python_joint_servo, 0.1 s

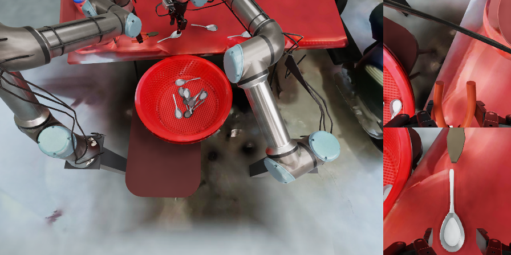R joints 118 -25 28 -92 -75 86, 673 91 54, -14 22 -97, 84 54 0, 66. L joints 56 -70 99 -123 -92 28, 568 269 110, 3 -6 -100, 88 47 0, 60. Camera -178 -25 977, 30 2 -95, 2 -100 -1
right.servo_j([2.066, -0.428, 0.487, -1.614, -1.308, 1.495])
right.gripper.move(0.066)
left.servo_j([0.982, -1.226, 1.736, -2.140, -1.604, 0.496])
left.gripper.move(0.060)

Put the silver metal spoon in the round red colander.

right.servo_j([2.065, -0.425, 0.508, -1.638, -1.307, 1.494])
left.servo_j([0.980, -1.220, 1.730, -2.140, -1.603, 0.495])
left.gripper.move(0.020)
